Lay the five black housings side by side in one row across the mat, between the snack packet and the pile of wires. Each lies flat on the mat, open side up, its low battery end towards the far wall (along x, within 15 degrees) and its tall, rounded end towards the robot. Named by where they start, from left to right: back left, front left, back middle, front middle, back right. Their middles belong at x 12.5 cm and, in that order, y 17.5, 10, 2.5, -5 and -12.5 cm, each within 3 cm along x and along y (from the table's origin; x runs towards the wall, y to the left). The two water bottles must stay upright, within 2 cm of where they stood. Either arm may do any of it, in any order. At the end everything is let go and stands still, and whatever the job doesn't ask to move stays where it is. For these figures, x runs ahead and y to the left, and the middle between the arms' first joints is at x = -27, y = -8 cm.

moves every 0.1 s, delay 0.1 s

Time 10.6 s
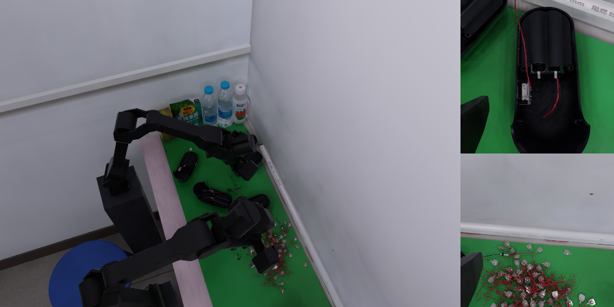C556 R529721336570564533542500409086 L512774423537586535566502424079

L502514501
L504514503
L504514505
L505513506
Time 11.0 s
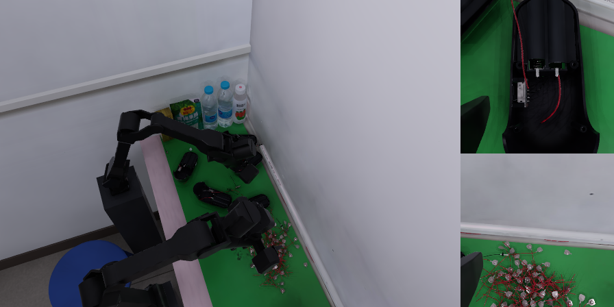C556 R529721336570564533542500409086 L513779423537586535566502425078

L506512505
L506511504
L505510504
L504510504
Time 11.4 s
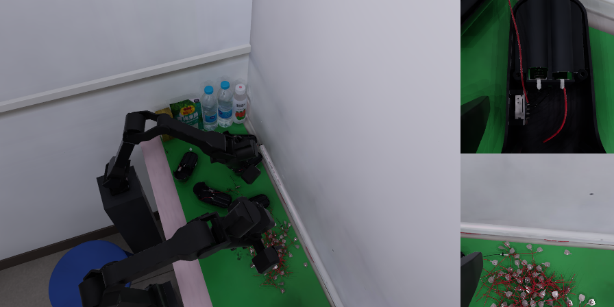C556 R529721336570564533542500409086 L515784425537586535566502425078

L503507503
L502504501
L501503501
L501503501500499500495
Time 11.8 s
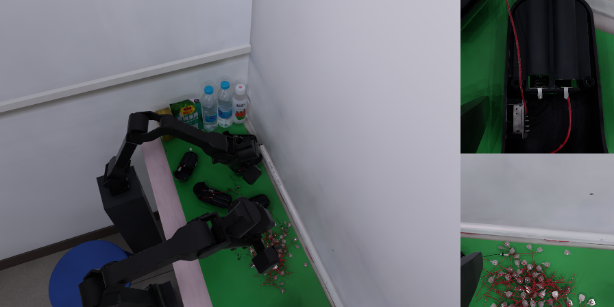C556 R529721336570564533542500409086 L516786426537586535566502425078

L501502500500499500495
L501500500500500500492
L501499500500500500492
L500500500500500500492
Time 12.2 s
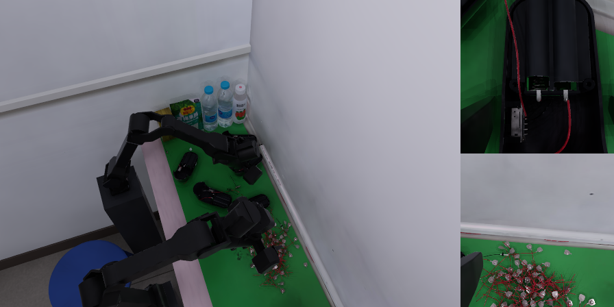C556 R529721336570564533542500409086 L517787427537586535566502425065

L500500500500500500492
L499494500500500500492
L500487499500500500492
L500483500500500500495
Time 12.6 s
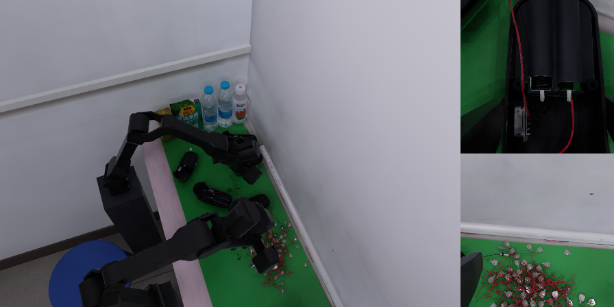C556 R529721336570564533542500409086 L517786427537586535566502425058

L501484500500500500495
L501486500500500500506
L501491500
L500497500
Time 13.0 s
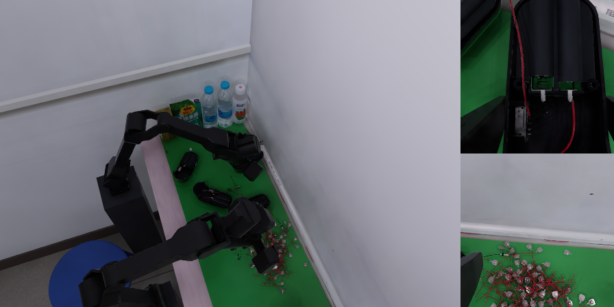C556 R529721336570564533542500409086 L517780427536586535566502425057

hold
hold
L495498497500503500500
L490498494500506500500
L488499492500508499500
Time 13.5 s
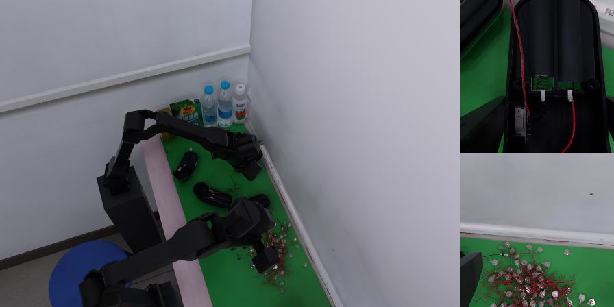C556 R529721336570564533542500409086 L515780426537586534565502424057

L487500492500509499500
L487500492500509500500
L488500492500509500500
L489501492500508500500
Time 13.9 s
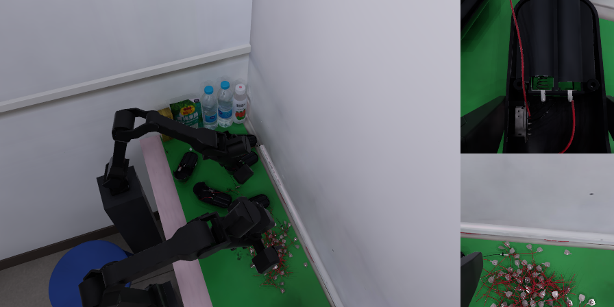C556 R529721336570564533542500409086 L510779423542586529555502417057

L489503493500506500500
L488503492501506500500
L488503492501506500500
L488503493500506500500
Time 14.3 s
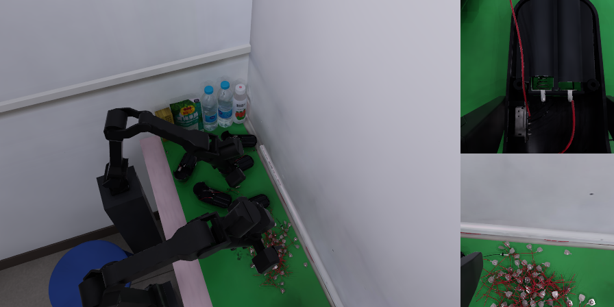C556 R529721336570564533542500409086 L506780419544586526548502412057

L490506494500505499500
L490509494500504500500
L494510497
L498510498
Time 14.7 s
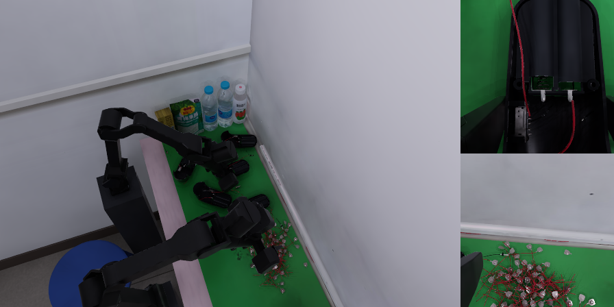C556 R529721336570564533542500409086 L502783417546586523542502409057

L500508500
L500506500
L500504500500500500514
L499502500500500500508
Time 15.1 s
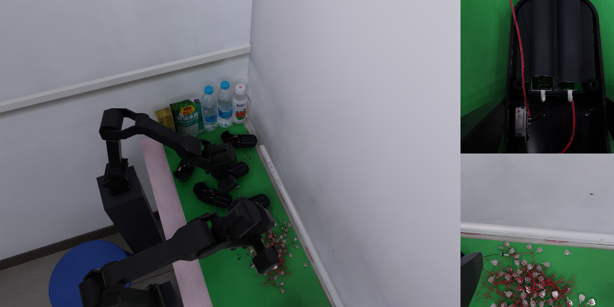C556 R529721336570564533542500409086 L501786417546586522542502409059

hold
hold
L497494498
L495489497
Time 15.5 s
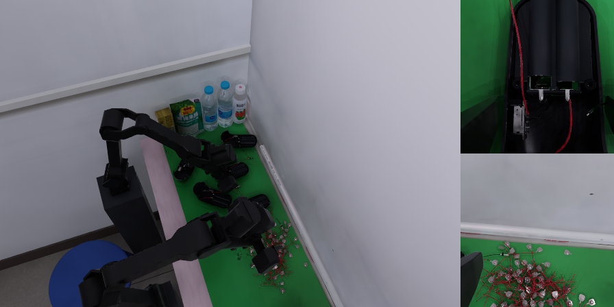C556 R529721336570564533542500409086 L501786417546586522542502409065

L493487497
L492488497
L492487497
L492488497
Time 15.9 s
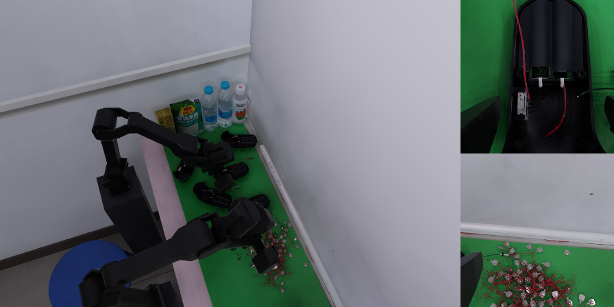C556 R529721336570564533542500409086 L499781415546586522541502409065

L493488497
L493488497
L493487497
L493487497
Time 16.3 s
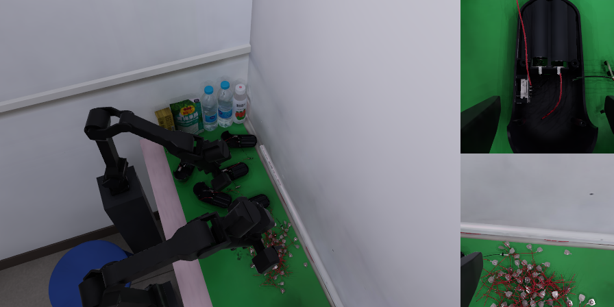C556 R529721336570564533542500409086 L496777414546586522541502409065

L493487496
L493487497
L495493499
L498498500
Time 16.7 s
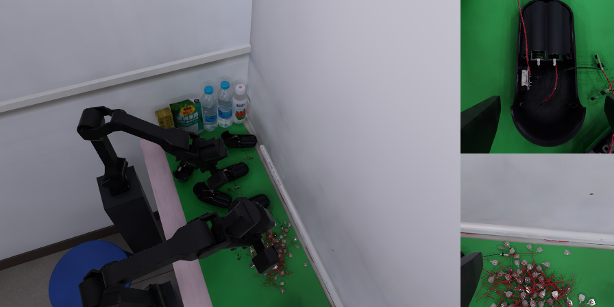C556 R529721336570564533542500409086 L493771412546586522541502409065

hold
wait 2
L501500498500502501500
L503500494501507505500
L505500487501513510500
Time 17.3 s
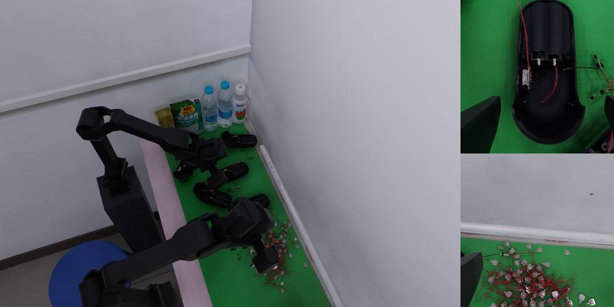C556 R529721336570564533542500409086 L493771412546586522540502408065

L505501481502519515500
L504500476501524518500
L502499475501527519500
L500499474500528520500
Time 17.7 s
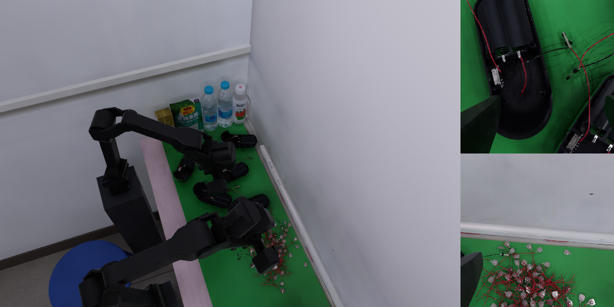C556 R529721336570564533542500409086 L495771405531594512512509401065

L498498474498527519500
L497497475497525517500
L496498479497521515500
L496498484497516511500
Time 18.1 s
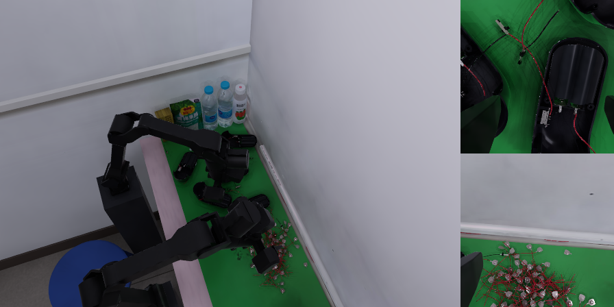C556 R529721336570564533542500409086 L494770395509600502474504403065

L497499491498510507500
L499500497499504503500
hold
hold
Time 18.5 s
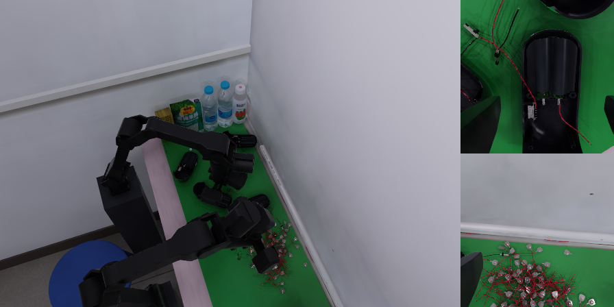C556 R529721336570564533542500409086 L493769392501600498463499407065

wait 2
L499506499500500500506
L498511498500500500506
L498515498
L499514498
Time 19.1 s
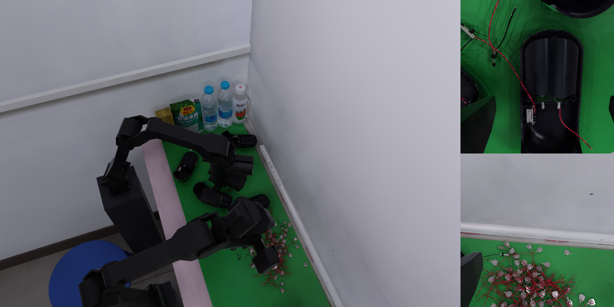C556 R529721336570564533542500409086 L493772392501600498463499407071

L499515498
L500514498
L499515499
L500515500
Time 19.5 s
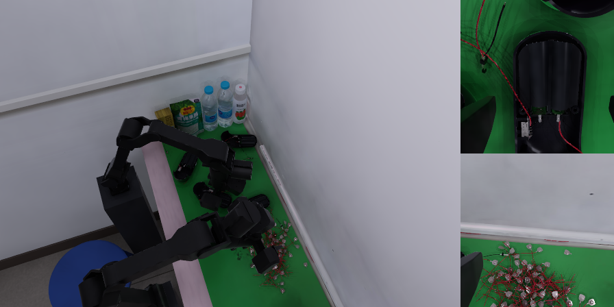C556 R529721336570564533542500409086 L492778391501600498463499407071

L500516500
L500514499
L501512500
L500511500
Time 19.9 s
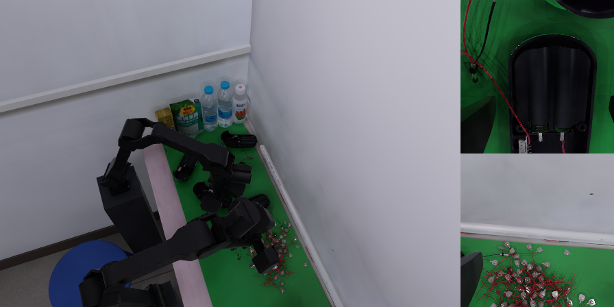C556 R529721336570564533542500409086 L492783391501600498463499407071

L500509499
L500506500
L500505500
L500503499500501500495
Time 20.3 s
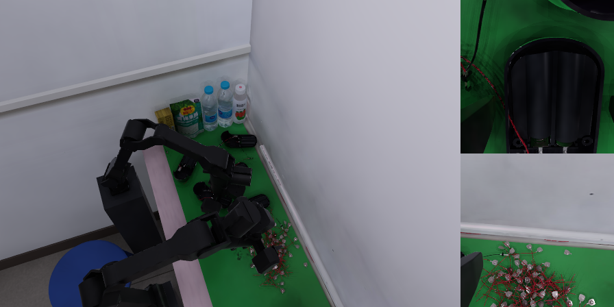C556 R529721336570564533542500409086 L492786391501600498463499407071

L500502499500501500495
L500501500500500500492
L500500500500500500492
L500500500500500500492
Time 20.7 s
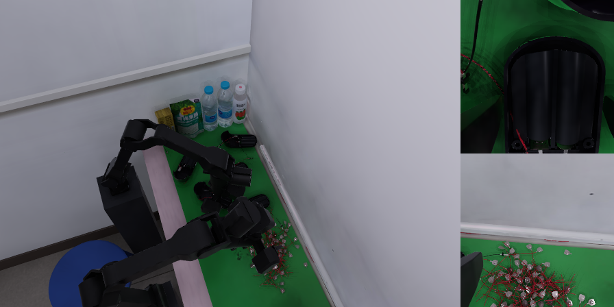C556 R529721336570564533542500409086 L492787391501600498462499407060

L501499500500500500492
L500494500500500501495
L500488500500500500492
L500485500500500500495
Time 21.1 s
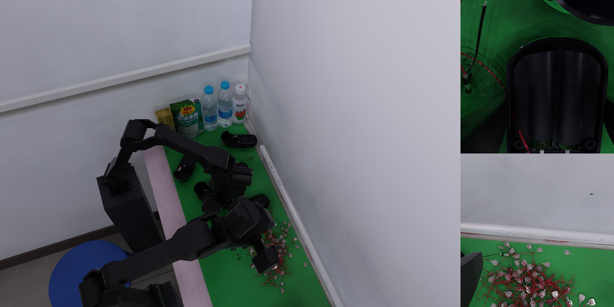C556 R529721336570564533542500409086 L493786391501600498462499407055

L499484500500500500495
L500485500500500500506
L500492500
L501497500
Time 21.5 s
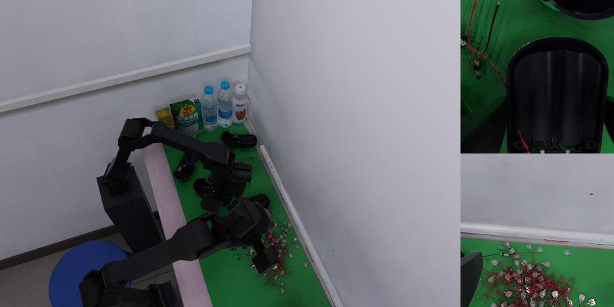C556 R529721336570564533542500409086 L492780391501600498462499407054

hold
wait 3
L500495500500498500500
L500489500500497500500
L504488503500492500500
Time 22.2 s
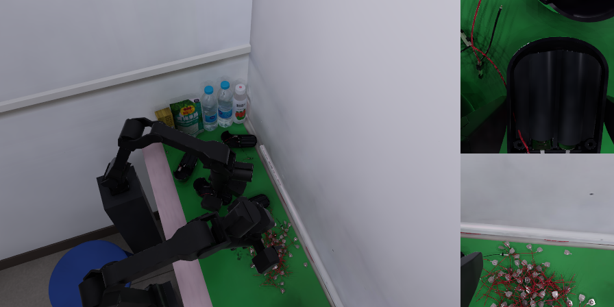C556 R529721336570564533542500409086 L493778391501600498463499407055

L508489504500489499500
L512492506500487499500
L512495506500486500500
L513498506500487500500
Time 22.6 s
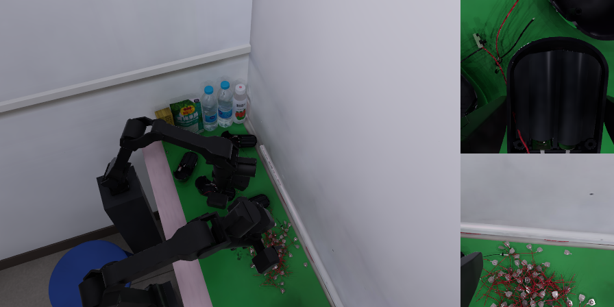C556 R529721336570564533542500409086 L495775392502600499475499403055

L513498506500488500500
L514498506500488500500
L514498506500490500500
L513500506500491500500
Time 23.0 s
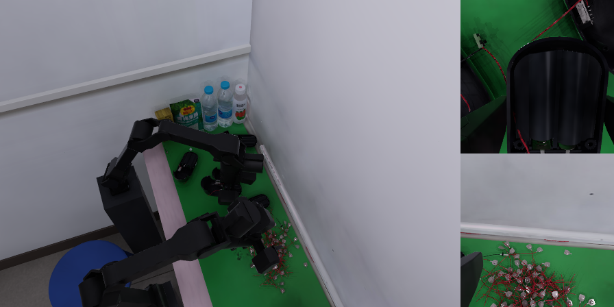C556 R529721336570564533542500409086 L501774395501600499495499400055

L513502506500492500500
L512504506500493500500
L512504506500492500500
L512505507500492499500
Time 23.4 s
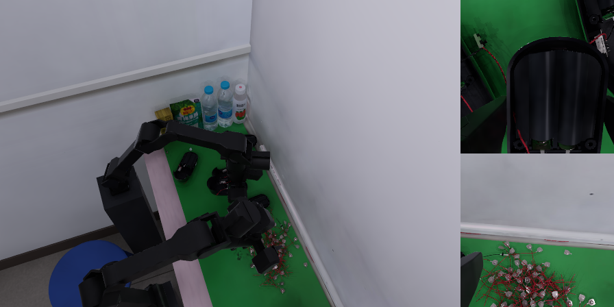C556 R529721336570564533542500409086 L506775397501600500505500400055

L511507506500492500500
L511507507500493500500
L512507506500493500500
L511507507500492500500
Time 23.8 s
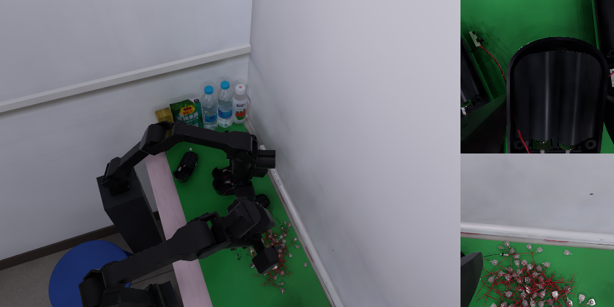C556 R529721336570564533542500409086 L511778400501600500516500401055

L510508507500492500500
L510509507500493500500
L510510507500493500500
L510510506501493500500
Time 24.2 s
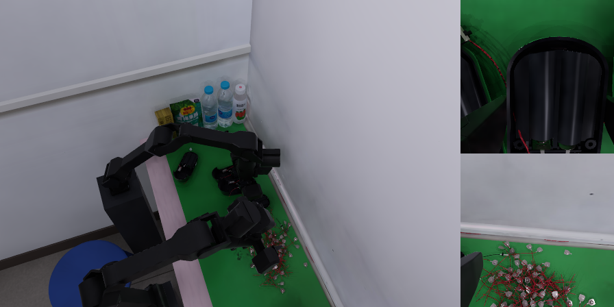C556 R529721336570564533542500409086 L515781403501600500526500403055

L507511504500495500500
L505513502500497499500
L502511501
L501506501
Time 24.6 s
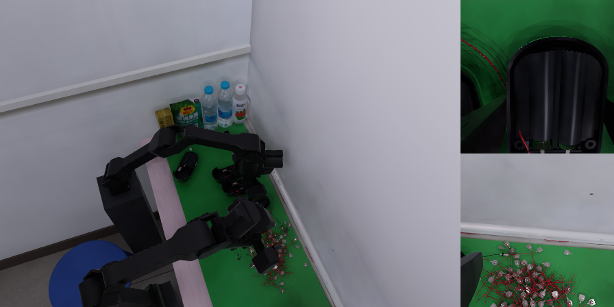C556 R529721336570564533542500409086 L517786404501600501532501405055

L500503500
L500503500
L500503500500500501514
L500503500500500501510
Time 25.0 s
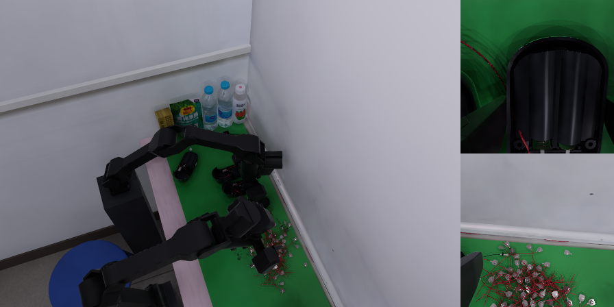C556 R529721336570564533542500409086 L517787404501600501532501405057

hold
L500500500
L500493500
L500487500
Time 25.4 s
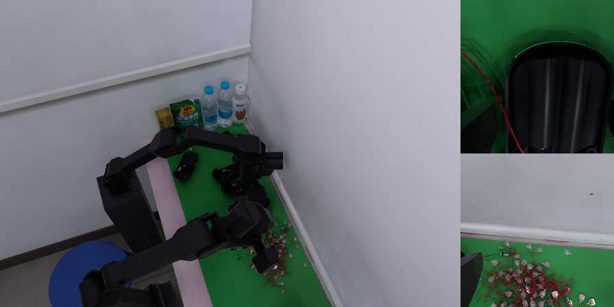C556 R529721336570564533542500409086 L517788404501600501532501405063

L500484500
L499485500
L500489500
L500488500
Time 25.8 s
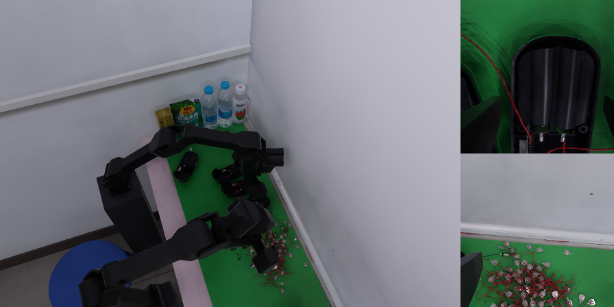C556 R529721336570564533542500409086 L517782404500600501532501405063

L500487500
L500485500
L499486500
L500490499
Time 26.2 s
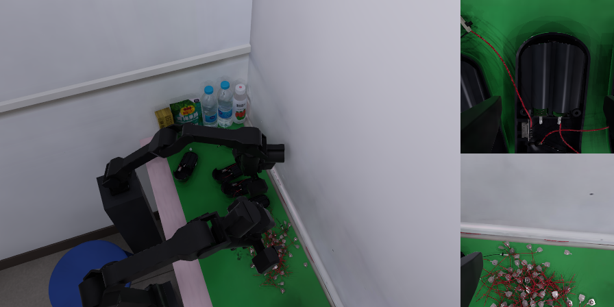C556 R529721336570564533542500409086 L517777404501600501532501405063

L500496499
hold
hold
hold
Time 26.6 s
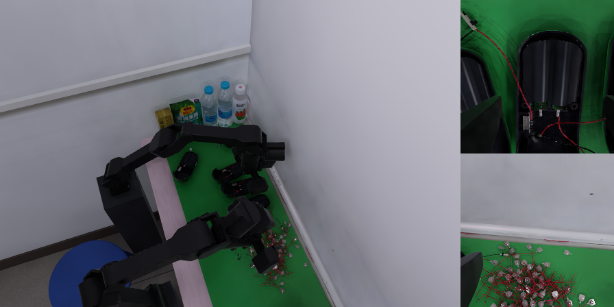C556 R529721336570564533542500409086 L517775404501600501532501405063

hold
L500499506501501499500
L500498521504504498500
L499497541509508498500
L498495557513512499500
L494494564515514500500
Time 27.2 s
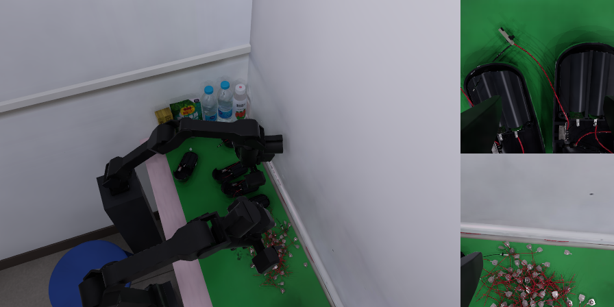C556 R529721336570564533542500409086 L516774415503600509525508404063

L491492566516513502500
L488491560515512503500
L488493548512509503500
L491496530507506503500
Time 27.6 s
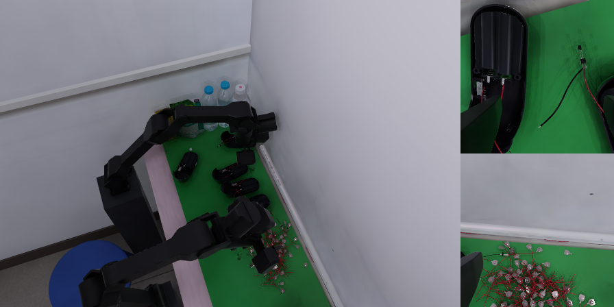C556 R529721336570564533542500409086 L512771440503596528507527404063

L496498512503503502500
L500498502
hold
hold
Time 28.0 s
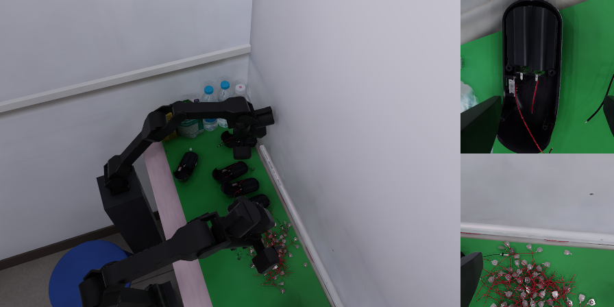C556 R529721336570564533542500409086 L511771445502595531503531405063

hold
hold
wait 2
L496505502500500500462
L493509503500500500462
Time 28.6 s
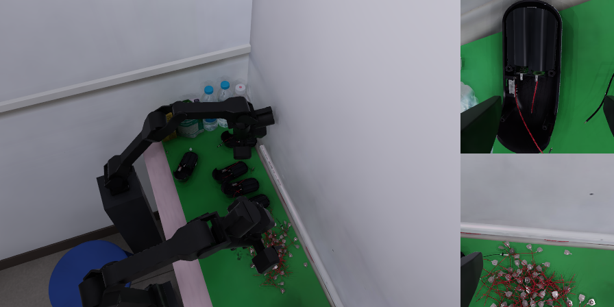C556 R529721336570564533542500409086 L510771445502595531503531405056

L492512503500501500476
L494512502
L496513502500501499507
L499514502
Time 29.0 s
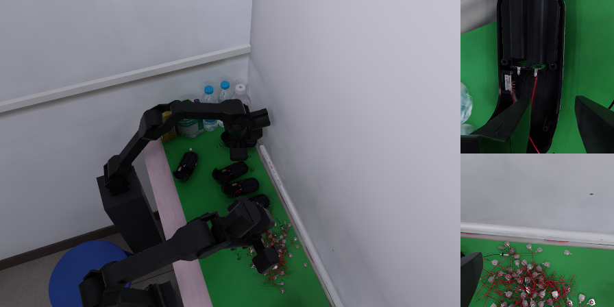C556 R529721336570564533542500409086 L508775446503595532502531405026

L500514502
L501514502
L501515501
L501513501
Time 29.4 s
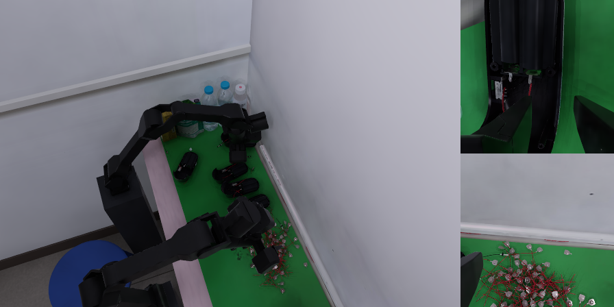C556 R529721336570564533542500409086 L507781447504595532503532405026

L501512502
L501511502
L501508501
L501505500
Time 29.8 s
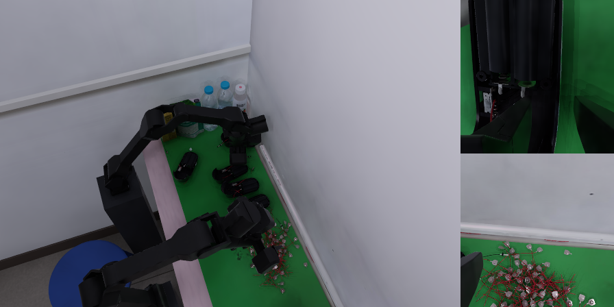C556 R529721336570564533542500409086 L508786448504595532503532405026

L500504500
L500502500500500500474
L500502500500500500474
L501500500500500500489
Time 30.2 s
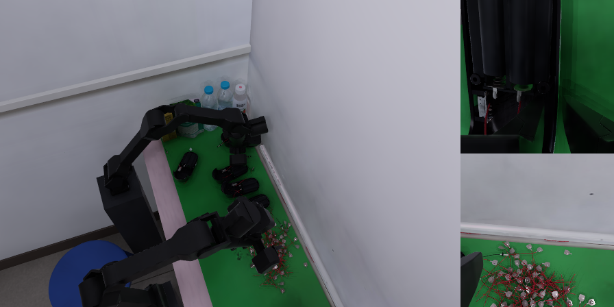C556 R529721336570564533542500409086 L508787448503595532503532405007

hold
hold
L500499500
L500493500
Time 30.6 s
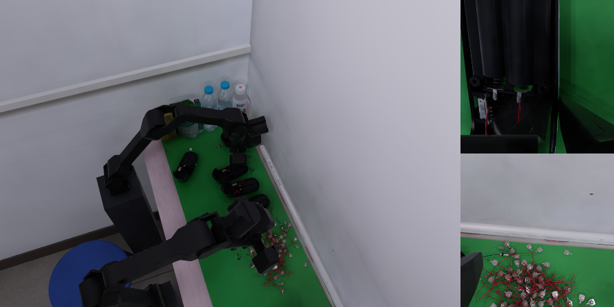C556 R529721336570564533542500409086 L508787448503595532503532405004

L500488500
L500485500
L500484500
L500485500
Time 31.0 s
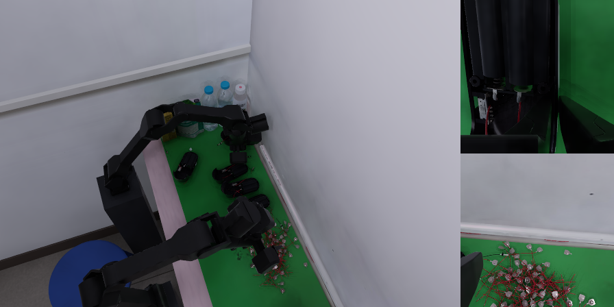C556 R529721336570564533542500409086 L508783448503595531502531405004

L501491500
L500497500
hold
hold
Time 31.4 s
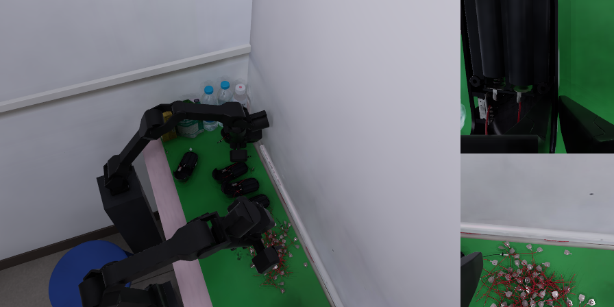C556 R529721336570564533542500409086 L508780448503595531502531405004

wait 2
L494499500500496500496
L488498499500492500496
L485499498500489500496
L485501498500488500496
L485501498500488500496
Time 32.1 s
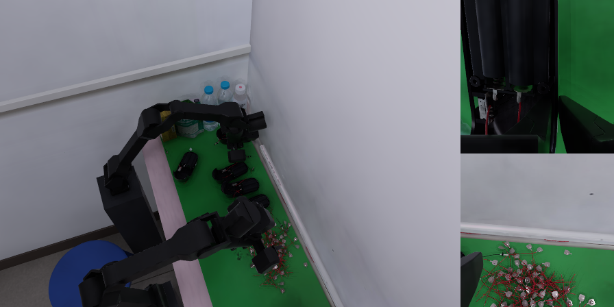C556 R529721336570564533542500409086 L503780447500595532513531406004

L485501500500489500496
L485502500500491500496
L485503500500493500496
L485503500500493500496
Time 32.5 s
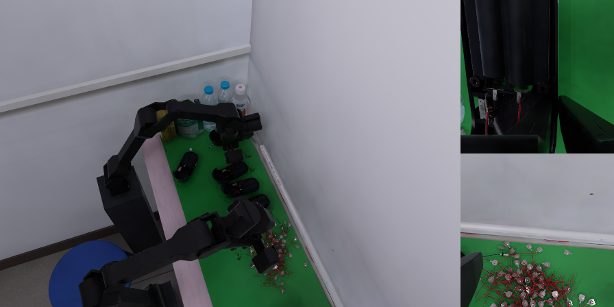C556 R529721336570564533542500409086 L497780446495595531526531409004

L486503500500493500496
L486504501501494500496
L487505500501495500496
L491509500500496500496
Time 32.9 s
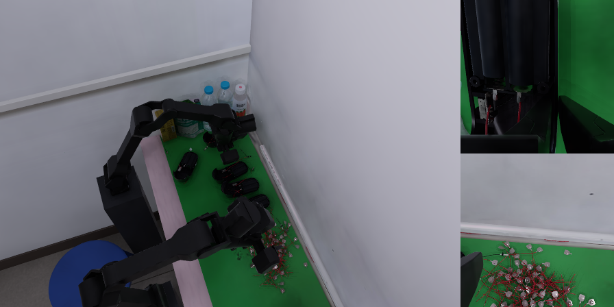C556 R529721336570564533542500409086 L492782446492595531534532411004

L495513500
L498511500
L498507500
L500504500
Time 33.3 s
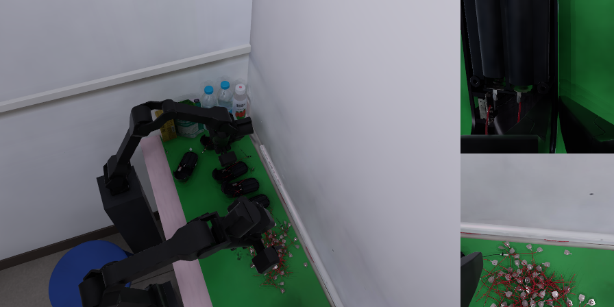C556 R529721336570564533542500409086 L490786446491595531536532412004

L500503500500499500514
L500502500500500500512
L500500500500500500511
hold
